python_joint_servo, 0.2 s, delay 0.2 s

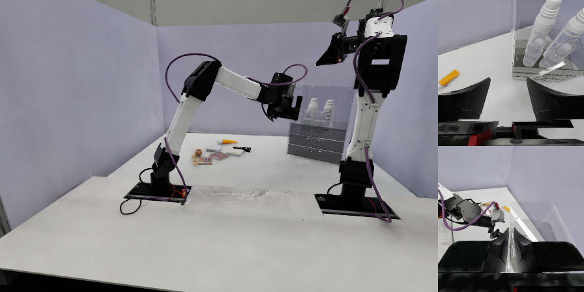R joints -17 86 109 -60 -76 -48, 332 -244 431, 48 86 -15, 87 -45 22, 10. L joints -58 117 95 2 -32 -10, 385 -142 198, 87 -38 -30, -40 -91 -2, 85. Camera -674 9 403, 94 13 -32, 14 -99 0
right.servo_j([-0.305, 1.496, 1.899, -1.048, -1.335, -0.839])
right.gripper.move(0.010)
left.servo_j([-1.016, 2.037, 1.652, 0.028, -0.565, -0.182])
left.gripper.move(0.085)

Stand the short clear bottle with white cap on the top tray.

right.servo_j([-0.281, 1.318, 1.594, -0.794, -1.281, -0.862])
right.gripper.move(0.000)
left.servo_j([-0.938, 1.887, 1.468, -0.067, -0.487, -0.245])
left.gripper.move(0.086)
